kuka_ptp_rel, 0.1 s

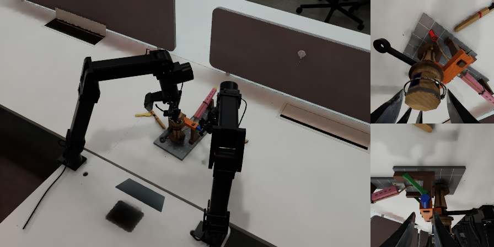R joints 23 93 78 -55 -24 123, 306 -95 141, 8 49 -87, -99 11 -3, 25. L joints -45 112 111 -80 2 -162, 285 16 163, 4 -14 -99, 89 46 -3, 60. Camera -491 -472 1125, 58 33 -74, 50 -86 0

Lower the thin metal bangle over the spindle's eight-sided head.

R: GRIP(26.0)
L: PTP_REL {A1 0.01, A2 -0.30, A3 -1.09, A4 0.89, A5 0.00, A6 0.01}
L: GRIP(56.0)
